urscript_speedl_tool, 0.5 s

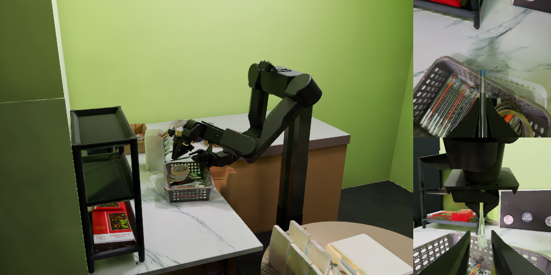R -67 708 1676, -76 -35 -55, -58 -1 81, 26. L -150 688 1619, -53 76 -38, -58 -1 81, 8. Camera 856, 0 34 94, 100 0 0

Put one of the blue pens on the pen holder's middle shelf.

speedl(in_tool([0.001, 0.003, 0.005, -0.02, 0.02, 0.01]), a=5) # right
rq_move(255) # right
speedl(in_tool([0.000, 0.001, -0.002, 0.00, 0.01, 0.01]), a=5) # left
rq_move(255) # left
